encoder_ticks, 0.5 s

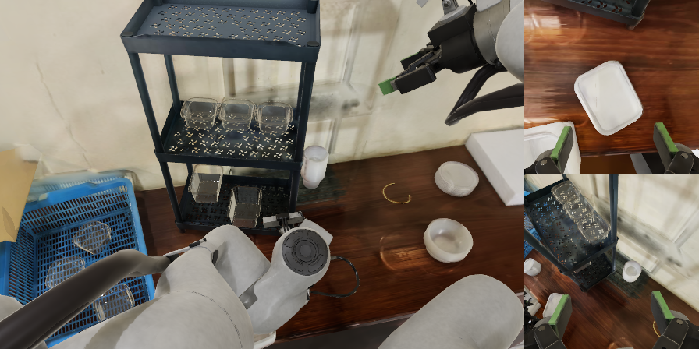R joints 23 -54 -33 -139 6 122 -48, 421 -348 521, 52 48 -71, 67 -74 0, 90. L joints 30 -24 -100 -147 -16 160 -58, 244 -130 131, 34 -5 -94, 2 -100 6, 91. Camera -117 -2 925, 64 -12 -76, -18 -98 0
2312,1434,1672,469,2121,3442,1506,90,2385,1774,908,377,1864,3864,1385,91

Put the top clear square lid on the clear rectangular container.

2312,1434,1672,469,2121,3442,1506,91,2418,1557,823,498,1810,3699,1139,91
